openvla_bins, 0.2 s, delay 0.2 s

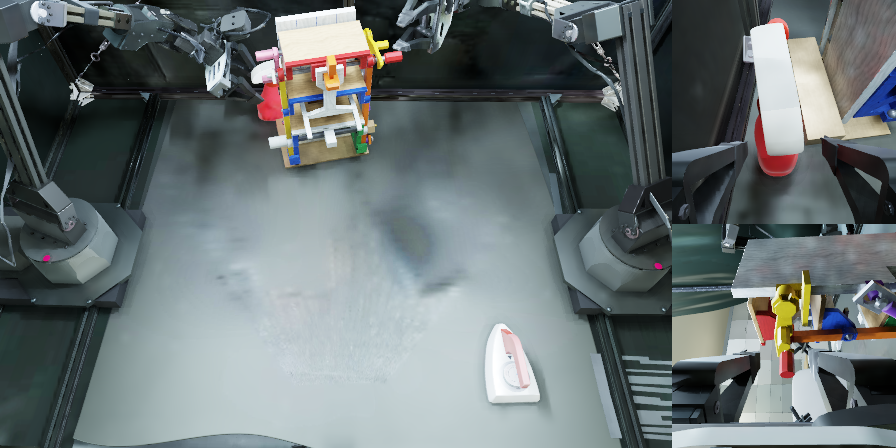R 113 -330 881, -74 55 -38, 1 58 82, 39. L -161 -279 1038, 72 34 61, 8 83 -55, 60. Camera 810, -1 -54 -84

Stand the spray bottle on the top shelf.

128 128 128 128 128 128 163 136 131 134 128 128 128 253
